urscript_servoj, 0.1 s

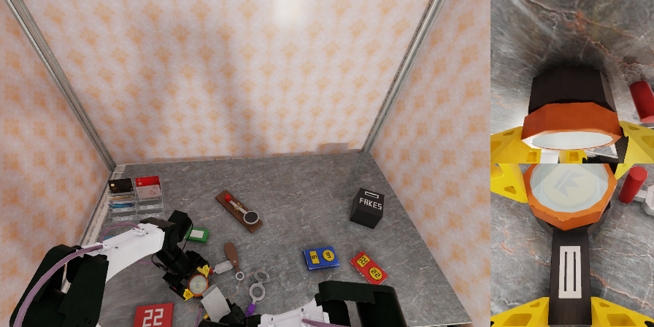R joints 83 109 50 3 31 36, 132 90 15, 56 42 -71, 60 -80 0, 26. L joints -18 97 53 -53 27 -71, 201 144 42, -27 -39 -88, 79 -61 3, 57. Camera -49 8 800, 69 -3 -72, -6 -100 -1
servoj([1.4472, 1.9043, 0.8772, 0.0563, 0.5442, 0.6331]) # right
rq_move(185) # right
servoj([-0.3144, 1.6970, 0.9316, -0.9242, 0.4769, -1.2467]) # left
rq_move(100) # left

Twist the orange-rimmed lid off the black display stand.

servoj([1.4427, 1.9042, 0.8778, 0.0531, 0.5430, 0.6333]) # right
rq_move(213) # right
servoj([-0.2918, 1.6134, 0.8273, -0.7928, 0.5266, -1.5480]) # left
rq_move(130) # left
